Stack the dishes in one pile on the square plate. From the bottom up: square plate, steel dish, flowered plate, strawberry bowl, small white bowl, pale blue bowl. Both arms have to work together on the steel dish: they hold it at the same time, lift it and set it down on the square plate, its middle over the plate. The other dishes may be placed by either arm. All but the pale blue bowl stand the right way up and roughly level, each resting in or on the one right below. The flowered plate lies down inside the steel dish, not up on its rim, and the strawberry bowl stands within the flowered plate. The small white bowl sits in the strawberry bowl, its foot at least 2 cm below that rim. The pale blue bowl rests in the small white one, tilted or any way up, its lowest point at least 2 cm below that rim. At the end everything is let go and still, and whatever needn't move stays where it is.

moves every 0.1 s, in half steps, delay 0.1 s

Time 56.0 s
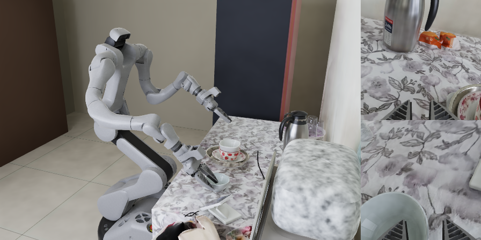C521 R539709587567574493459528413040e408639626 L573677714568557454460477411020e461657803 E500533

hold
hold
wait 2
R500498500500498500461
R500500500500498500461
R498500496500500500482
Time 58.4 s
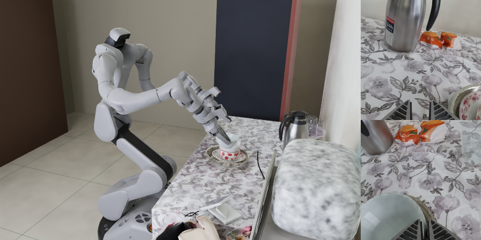C521 R562674634562576522500528404006e435624624 L574677715568557454460477411020e461657804 E500533

R538498584501488497495e533490516
R527502563e517492508
R518494521
R508494508
R502496504
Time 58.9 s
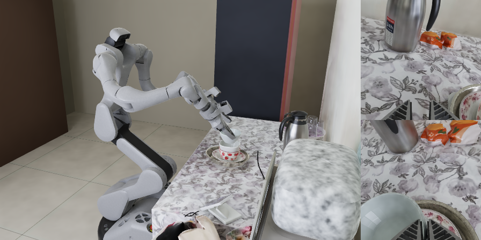C521 R569674649561575526506528404006e442623627 L574677715568557454460477411020e461657804 E500533

R502498506
R502498506
R502498504
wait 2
R501516502
R501534502
R498544501
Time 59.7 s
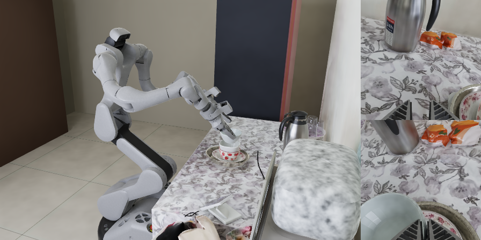C521 R570676649561575526507528404006e442623628 L574677715568557454460477411020e461657804 E500533

R498546501
R497538499
R496530500e493498494
R497516499501500502514e497494493
R501498493500500500514
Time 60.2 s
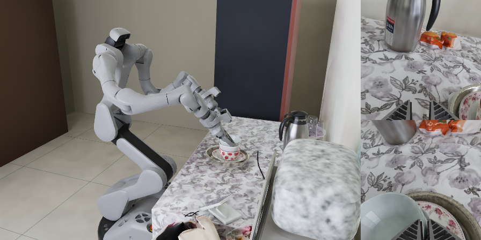C521 R569685650561575526507528404006e439626628 L574677715568557454460477411020e461657804 E500533

R500496496498500501512
hold
hold
hold
hold
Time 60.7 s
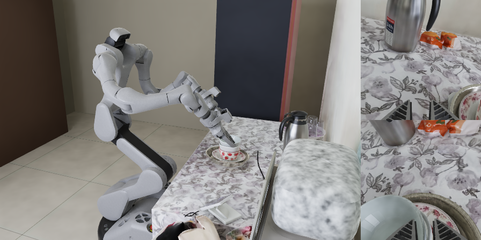C521 R569685649561575526506528404018e440625627 L574677715568557454460477411020e461657804 E500533

R496484495
R496466491
R493442479499500498540
R488430472499500498540
R466424460499502498523
R447420453500502500505
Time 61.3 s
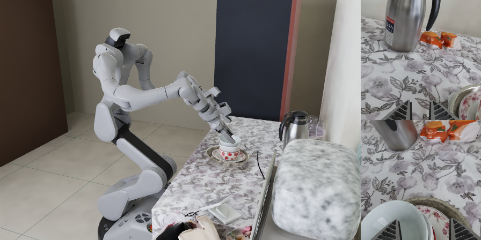C521 R567675647560575527507528404055e440621625 L574677715568557454460477411020e461657804 E500533

R442434451e455456450
R448442455e454452452
R469446452
R478464468
R487482484
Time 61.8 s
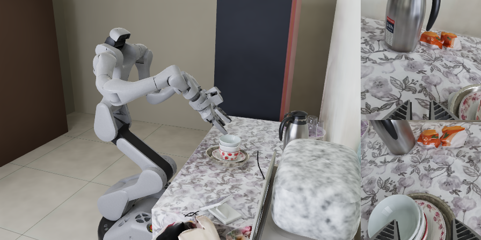C521 R555659639560575527507529405059e431613615 L574677715568557454460477411020e461657804 E500533

R496492491e490488491
R500496496e493490494
R505492496
R502494499
hold
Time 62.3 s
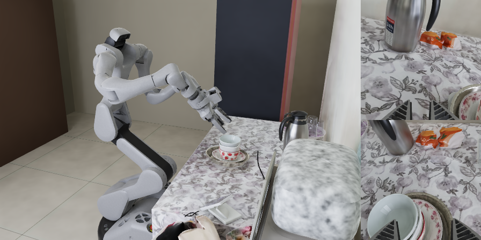C521 R554657637560575526506528404059e429610613 L574677715568557454460477411020e461657804 E500533

hold
hold
hold
hold
hold
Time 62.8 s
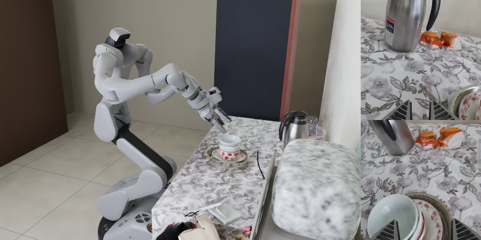C521 R554657637560575526506528404059e429610613 L574677715568557454460477411020e461657804 E500533

hold
hold
hold
hold
hold
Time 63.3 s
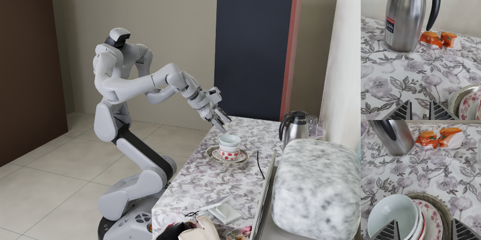C521 R554657637560575526506528404059e429610613 L574677715568557454460477411020e461657804 E500533

hold
